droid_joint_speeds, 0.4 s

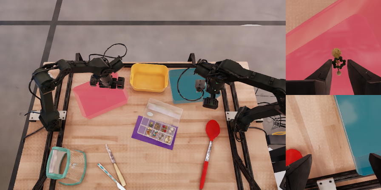R joints -34 75 58 -73 1 -22, 117 -296 141, 1 0 -100, 98 -22 1, 70. L joints 39 111 66 -42 -5 -45, 226 200 20, 11 -1 -99, -10 -99 0, 18. Camera -294 14 1052, 41 0 -91, 0 -100 0

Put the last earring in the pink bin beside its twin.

[0.00, 0.00, 0.00, 0.00, 0.00, 0.00, 0.12, -0.44, -0.05, 0.50, -0.61, 0.03, -0.02, 0.87]
